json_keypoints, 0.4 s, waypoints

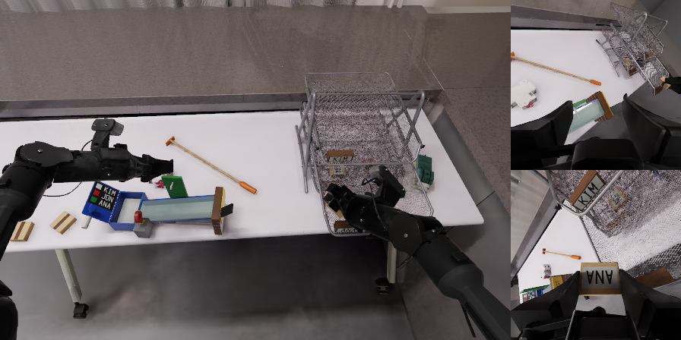R 323 -210 181, 65 25 -72, -37 -72 -59, 51. L 401 188 243, 43 -66 -61, -49 -74 45, 67. Camera 7 -2 773, 57 -4 -82, -4 -100 1
{"right": {"points": [245.6, -240.3, 267.7, 336.6, -184.5, 202.3, 310.2, -236.0, 160.5]}, "left": {"points": [348.5, 267.6, 316.5, 379.1, 155.8, 263.1, 422.2, 220.4, 223.6]}}

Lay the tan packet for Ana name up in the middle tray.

{"right": {"points": [259.6, -284.7, 237.8, 351.8, -252.0, 161.1, 349.3, -317.0, 157.9]}, "left": {"points": [381.6, 361.1, 283.7, 422.5, 268.2, 205.9, 453.6, 346.4, 179.0]}}
